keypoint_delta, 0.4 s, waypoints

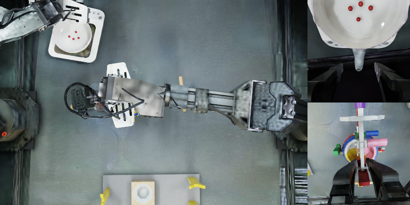R -65 710 58, 1 100 1, -12 -1 99, 18. L -235 742 320, 9 87 49, -98 0 18, 51. Camera 849, 0 100 7, 100 0 0

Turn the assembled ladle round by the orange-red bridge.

R496522496498501515500501486 L500500500504501499495500500
